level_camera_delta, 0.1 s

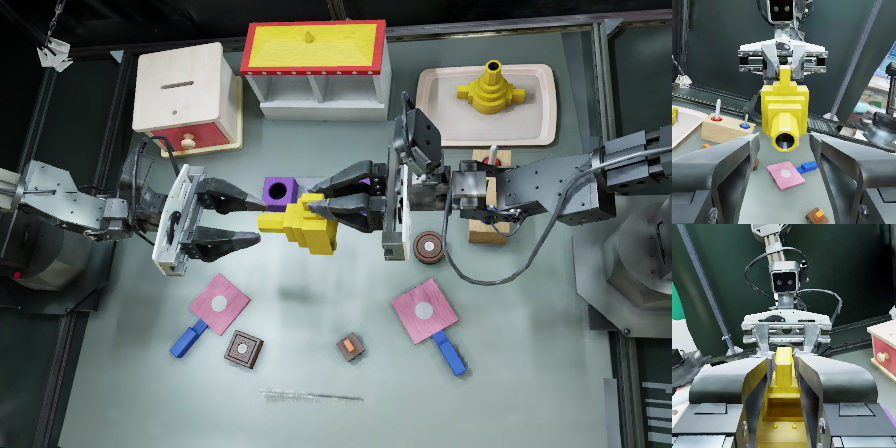R -133 592 254, -100 -2 6, 5 27 96, 12. L -221 638 250, 100 -2 -8, -8 -26 -96, 41. Camera 854, -17 92 35, 98 18 0

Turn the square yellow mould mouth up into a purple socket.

R516500508492503492488 L468506502501500502500
